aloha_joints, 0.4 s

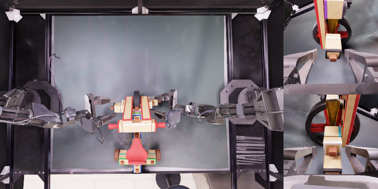R joints 11 15 59 22 -54 -30, -10 -51 55, 12 93 -36, 93 2 38, 52. L joints -22 -6 66 -51 -41 48, -20 111 96, 19 -86 -47, -94 -2 -35, 54. Camera 0 -1 846, 4 -1 -100, -1 -100 1
[-0.384, -0.098, 1.148, -0.889, -0.722, 0.838, 1.00, 0.198, 0.259, 1.025, 0.387, -0.934, -0.525, 0.98]

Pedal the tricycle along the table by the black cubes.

[-0.388, -0.061, 1.134, -0.874, -0.737, 0.822, 1.00, 0.132, 0.227, 1.066, 0.287, -0.842, -0.355, 1.00]
